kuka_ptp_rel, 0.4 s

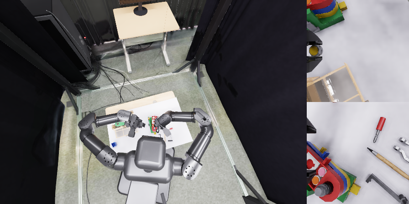R joints -96 -31 114 -118 36 -36 61, 336 -56 139, 24 3 -97, -65 74 -13, 58. L joints -74 58 -97 -124 -24 -29 -65, 288 118 119, -5 -21 -98, 15 97 -21, 20. Camera 66 -6 1294, 38 2 -92, 8 -100 2

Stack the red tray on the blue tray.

R: PTP_REL {A1 -1.09, A2 1.21, A3 0.41, A4 3.95, A5 5.23, A6 -8.65, A7 -6.76}
R: GRIP(57.7)
L: PTP_REL {A1 -1.42, A2 -4.57, A3 0.79, A4 4.40, A5 -1.26, A6 -7.17, A7 3.10}
L: GRIP(12.5)
